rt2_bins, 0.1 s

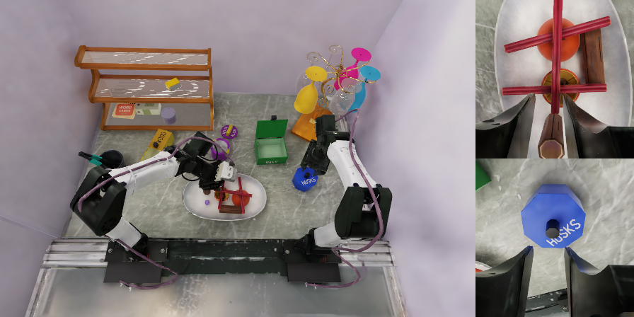R 283 -312 111, 25 -11 -96, -42 -91 -1, 34. L 219 23 98, -10 -72 -69, -99 16 -2, 30. Camera -156 5 976, 48 -4 -87, 0 -100 5

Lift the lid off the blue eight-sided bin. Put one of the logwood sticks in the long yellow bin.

0 127 127 121 128 130 129 158 126 126 123 130 130 128 170
